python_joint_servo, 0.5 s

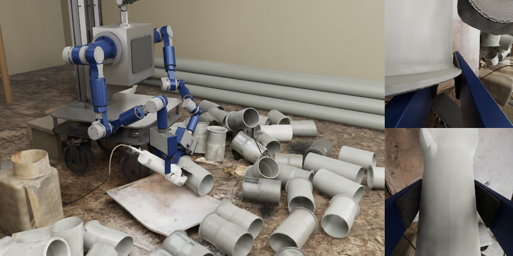R joints -86 85 96 -114 5 119 -61, 344 -329 216, 0 0 -100, 84 -55 0, 59. L joints -107 -116 140 -47 -38 50 -23, 329 -161 151, -12 -70 -70, -18 -68 71, 14. Camera 999 -1733 967, -33 88 -34, 94 35 0
right.servo_j([-1.496, 1.483, 1.681, -1.998, 0.087, 2.083, -1.058])
right.gripper.move(0.059)
left.servo_j([-1.875, -2.025, 2.443, -0.825, -0.669, 0.877, -0.400])
left.gripper.move(0.014)

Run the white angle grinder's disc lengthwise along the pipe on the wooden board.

right.servo_j([-1.527, 1.488, 1.671, -2.050, 0.102, 2.112, -1.060])
right.gripper.move(0.018)
left.servo_j([-1.871, -2.026, 2.444, -0.831, -0.662, 0.872, -0.411])
left.gripper.move(0.000)
